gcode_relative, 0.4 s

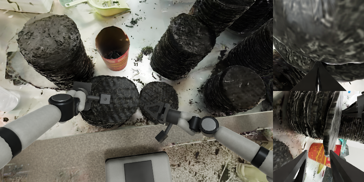R 405 -34 163, 43 80 -41, 19 36 91, 39. L 493 212 163, 30 -7 -95, -93 22 -31, 0. Camera 270 70 858, 30 -9 -95, -12 -99 6

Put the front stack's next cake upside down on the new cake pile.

T1 G91 G1 X22.0 Y47.3 Z-3.5 A6.9 B-3.7 C-0.3 S39.8
T2 G91 G1 X0.2 Y0.0 Z0.5 A0.0 B0.1 C-0.1 S0.3
